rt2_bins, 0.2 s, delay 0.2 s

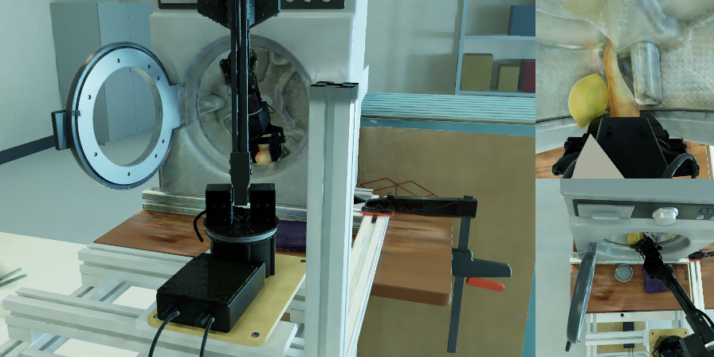R 338 87 128, 34 -16 -93, -6 -99 14, 32. Camera -623 -256 392, 90 32 -29, 33 -94 0

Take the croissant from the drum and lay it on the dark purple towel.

0 108 124 135 132 126 138 255
